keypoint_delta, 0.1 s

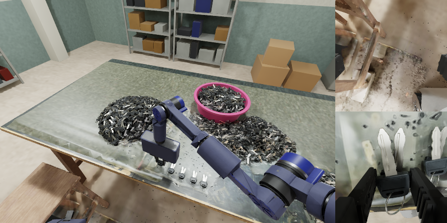R -26 624 375, 0 100 1, 90 0 -43, 28. L -434 903 226, -1 86 51, 100 0 2, 82. Base. Camera 669, 0 66 75, 100 -1 0

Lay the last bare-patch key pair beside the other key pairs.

R500513500512501493491501504 L500500500
